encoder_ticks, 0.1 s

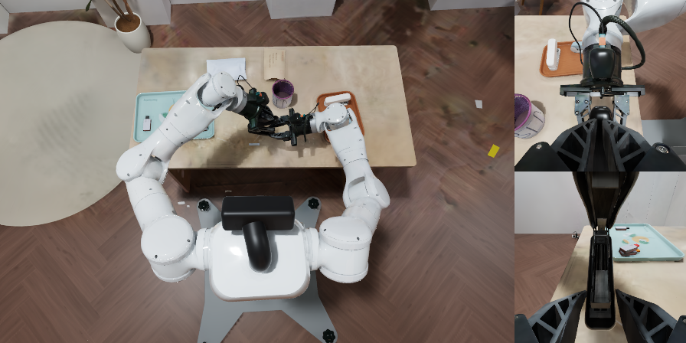R joints -53 -59 53 -60 24 -5 78, 458 -53 115, -3 94 -35, 100 3 0, 29. L joints 27 -59 -30 -87 -23 43 -63, 460 -46 231, 2 -67 -74, -100 -3 0, 5. Camera -39 -3 1189, 30 0 -95, -1 -100 -1
1443,1371,2655,1369,2315,1989,2936,29,2350,1378,1707,1060,1792,2538,1329,5

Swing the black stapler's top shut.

1443,1371,2655,1369,2315,1989,2936,17,2325,1306,1780,1111,1843,2581,1344,5
